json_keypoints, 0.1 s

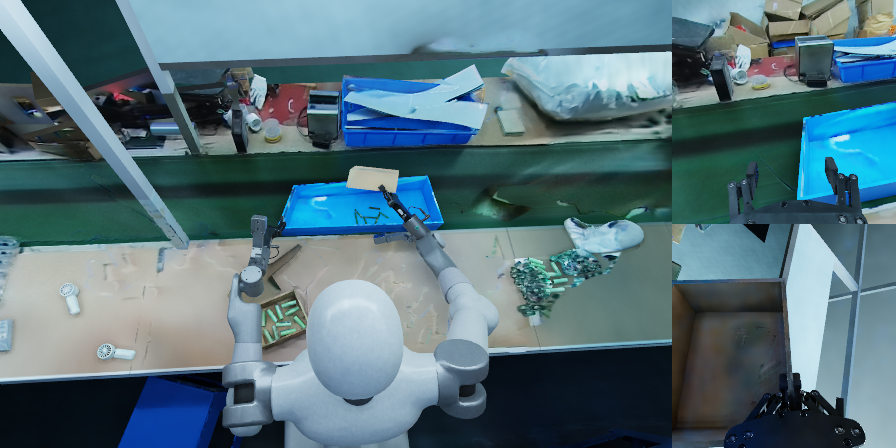R 631 -155 204, 65 62 45, -70 26 66, 5. L 568 224 148, 96 -14 -25, -15 -99 -1, 70. Camera -104 49 1332, 48 -3 -88, -6 -100 0
{"right": {"points": [553.7, -229.0, 150.1, 640.3, -158.2, 195.4, 622.7, -151.8, 211.9]}, "left": {"points": [453.2, 240.8, 177.9, 561.4, 179.1, 147.3, 574.8, 268.5, 148.1]}}

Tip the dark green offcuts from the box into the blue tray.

{"right": {"points": [547.6, -229.5, 155.6, 635.3, -158.3, 197.2, 622.3, -153.5, 211.6]}}
